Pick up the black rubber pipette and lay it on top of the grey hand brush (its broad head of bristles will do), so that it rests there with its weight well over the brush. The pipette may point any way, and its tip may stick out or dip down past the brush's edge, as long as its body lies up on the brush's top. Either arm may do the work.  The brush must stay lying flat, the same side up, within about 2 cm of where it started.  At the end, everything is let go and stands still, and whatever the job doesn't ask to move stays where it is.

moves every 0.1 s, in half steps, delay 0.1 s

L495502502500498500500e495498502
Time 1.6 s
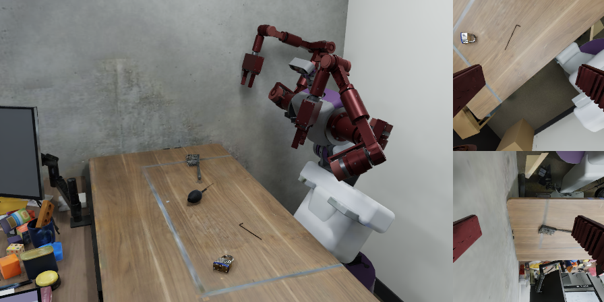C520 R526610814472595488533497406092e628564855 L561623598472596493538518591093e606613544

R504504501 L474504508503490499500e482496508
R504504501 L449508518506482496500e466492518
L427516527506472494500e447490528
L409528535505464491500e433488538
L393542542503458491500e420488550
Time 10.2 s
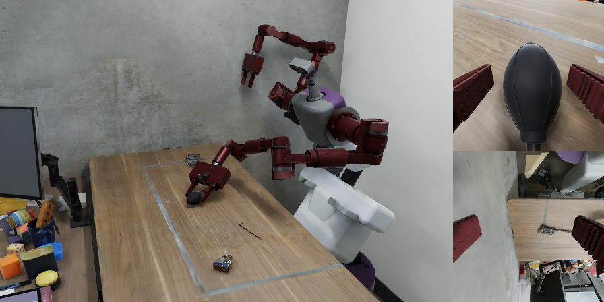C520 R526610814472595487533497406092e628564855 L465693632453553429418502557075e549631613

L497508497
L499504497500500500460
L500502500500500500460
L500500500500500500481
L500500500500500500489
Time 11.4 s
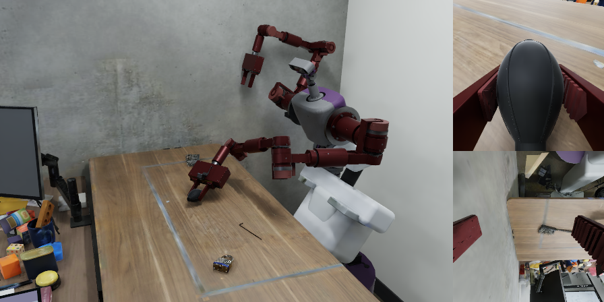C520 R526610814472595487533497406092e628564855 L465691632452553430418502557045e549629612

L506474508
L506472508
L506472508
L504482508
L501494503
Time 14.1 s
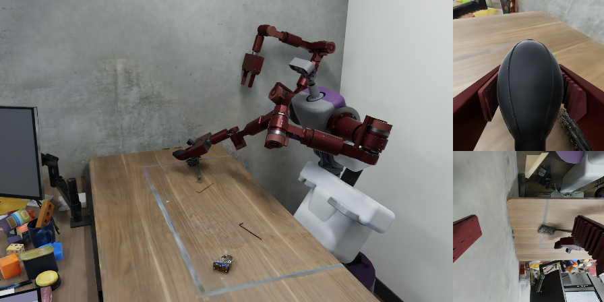C520 R526610814472595487533497406092e628564855 L442680727416549524524493597045e550607637

L545508601492542499490e507482532
L541508581492536499490e507484528
L537508562494528498490e506488524
L527506544496520499490e505492517
L517504525497512501490e503496510
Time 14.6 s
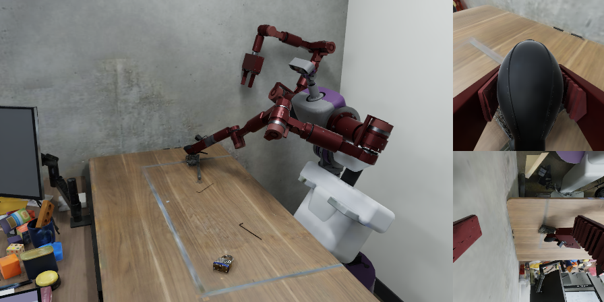C520 R526610814472595487533497406092e628564855 L452682749429552547554498584045e552603644

L506502508e501498504
hold
hold
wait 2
L501504503
L502508501
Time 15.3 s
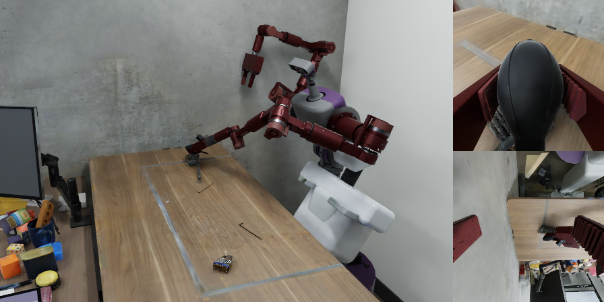C520 R526610814472595487533497406092e628564855 L453683751430552549557499582045e552603645

L502510501
L502508501
L500508500
L500506500
L500506500e492522487
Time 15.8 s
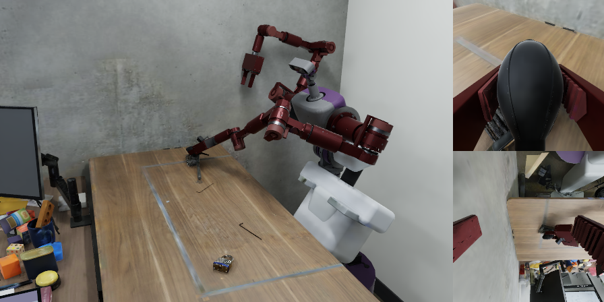C520 R526610814472595487533497406092e628564855 L454685751430552549557500582045e551605645

L500504500e493524485
L500506500
L500504500
L500504500
L500506500
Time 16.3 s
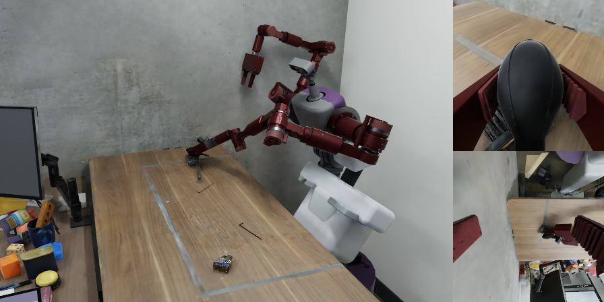C520 R526610814472595487533497406092e628564855 L454686752430552549557499582045e550608643

L500506500e493524489
L500504500e494526487
L500506500
L500506500
L500506500
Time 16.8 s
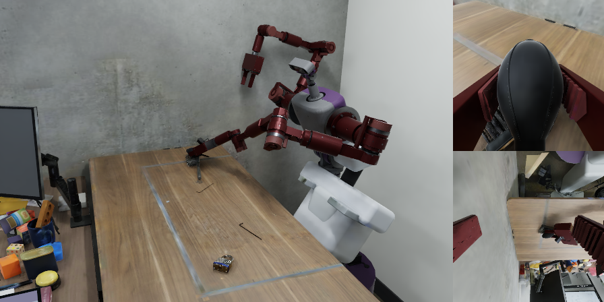C520 R526610814472595487533497406092e628564855 L454687752430552549557499582045e549612641

L500504500
Le496516492
Le496514492
hold
hold
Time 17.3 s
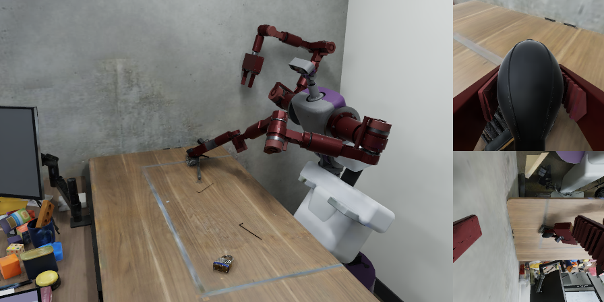C520 R526610814472595487533497406092e628564855 L455688752430552549557499582045e549614640

hold
hold
L500500500500500500531
L500500500500500500531
L500500500500500500514
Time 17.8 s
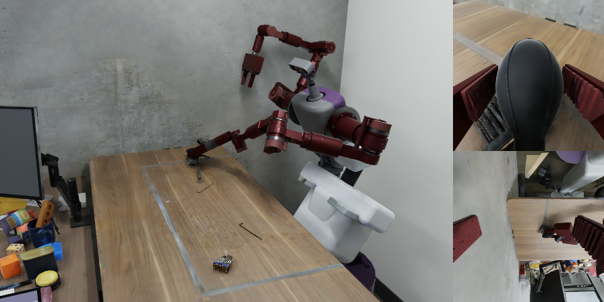C520 R526610814472595487533497406092e628564855 L454688752430552549557499582068e549613640

hold
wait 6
L510476491e504474489
L535420468501498498500e513420458
L559374455e527384435
L554390462e528402446
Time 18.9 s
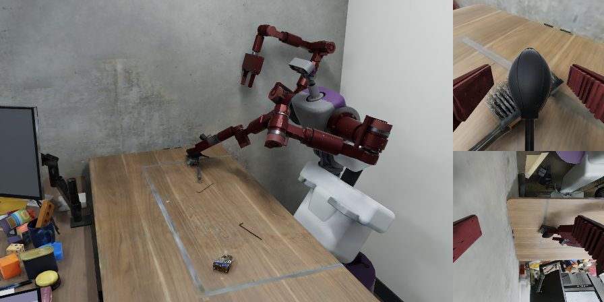C520 R526610814472595487533497406092e628564855 L460678748431553549557498582075e550606636

L524446481e516454474
L504488495
hold
hold
hold
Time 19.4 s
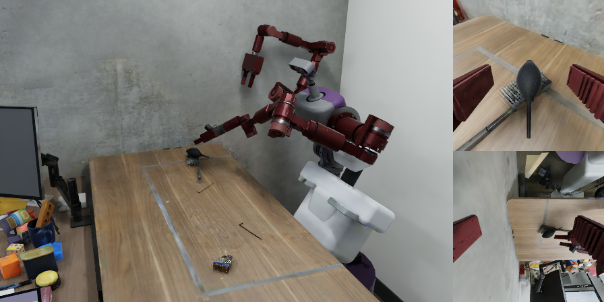C520 R526610814472595487533497406092e628564855 L465667744430553549556498583075e554595630

hold
hold
hold
hold
hold
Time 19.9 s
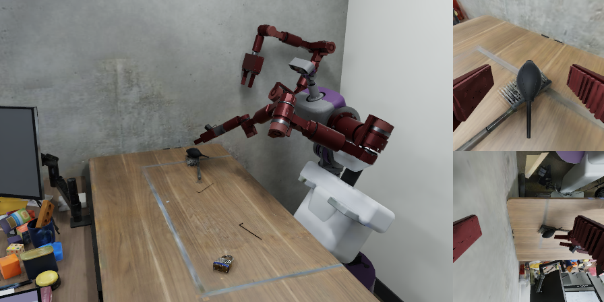C520 R526610814472595487533497406092e628564855 L465667744430553549556498583075e554595630

hold
hold
hold
hold
hold
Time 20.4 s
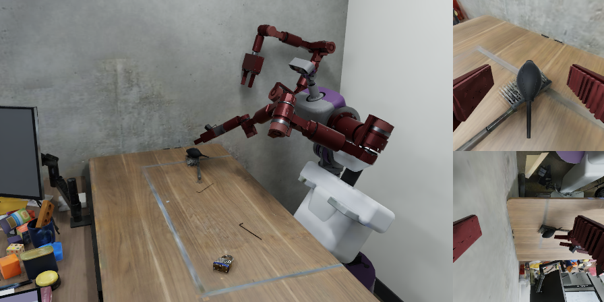C520 R526610814472595487533497406092e628564855 L465667744430553549556498583075e554595630

done
